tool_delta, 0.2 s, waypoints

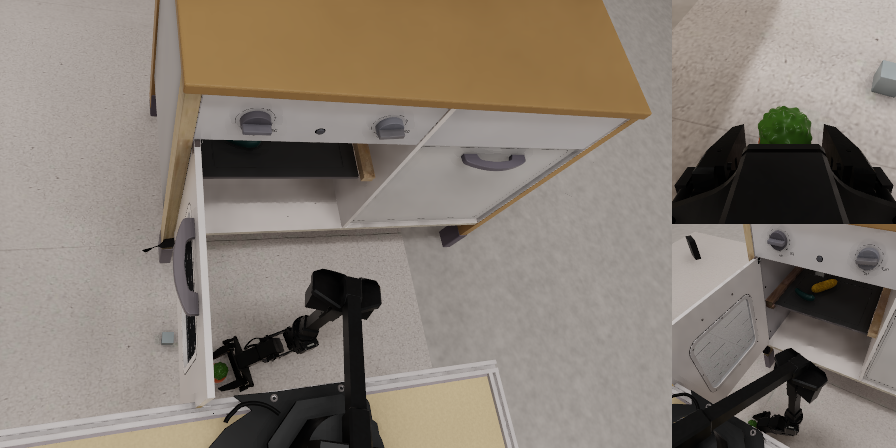R 147 1089 160, -74 58 -33, -41 0 91, 56. Camera 1112, 31 86 40, 94 -34 0

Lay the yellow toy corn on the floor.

R517511458500499500501
